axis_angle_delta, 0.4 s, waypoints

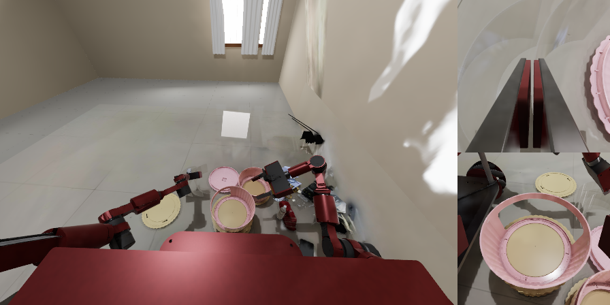R 491 -120 369, -12 84 -53, 99 14 0, 92. L 738 283 123, 65 1 -76, 17 -98 13, 2. Base. Camera 91 1 974, 73 2 -69, 3 -100 0

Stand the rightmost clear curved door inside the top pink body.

right position: 0.0 0.0 0.0; rotation: 0.58 -0.22 -0.79 0.1
left position: -2.4 -1.8 13.5; rotation: 0.03 0.07 -1.00 1.9; gripper: 0.0
base: 0.0 0.0 0.0
